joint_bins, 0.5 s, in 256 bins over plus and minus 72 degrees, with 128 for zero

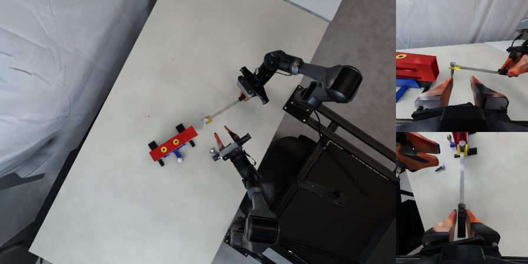R joints -6 82 -34 45 55 -90, 226 -195 103, 13 55 -82, 83 -52 -22, 16. L joints -64 103 -31 -47 -52 10, 245 -24 118, 79 -51 -34, -51 -86 10, 37. Camera 297 66 1469, 2 -4 -100, -90 -44 0

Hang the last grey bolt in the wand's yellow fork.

151 121 132 129 102 140 0 150 114 127 159 175 97 92
